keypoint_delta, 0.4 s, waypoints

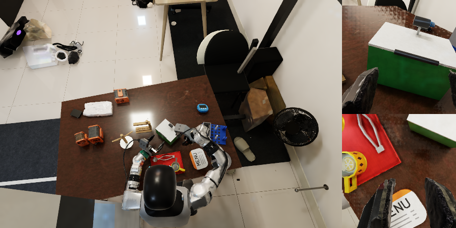R 65 997 338, -45 89 -2, 36 20 91, 30. L -93 1063 370, 64 5 76, 76 -16 -63, 78. Camera 1135, -1 89 46, 100 1 0

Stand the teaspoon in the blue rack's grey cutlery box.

R520511486482459438438466434 L500500500
